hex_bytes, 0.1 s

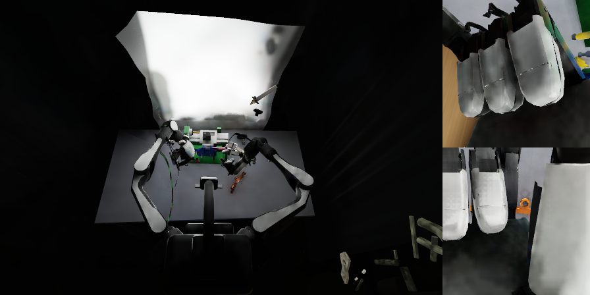R 37 1116 600, -52 51 68, 24 -68 69, 22, tips 39 99 68, 43 50 73, 26 76 4, 40 74 -8, 53 73 -26. L -219 1176 578, -29 40 -87, 78 62 2, 14, tips 37 -93 69, 36 -52 70, 20 -73 12, 33 -72 -2, 47 -71 -16. Camera 1301, 2 86 51, 100 -2 0

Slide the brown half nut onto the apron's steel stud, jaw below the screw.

81F7E079281F7F0896B438008008008008008008008008008008008008008008007478067B87BD7BE856FFF800800800800800800800800800800800800800800800
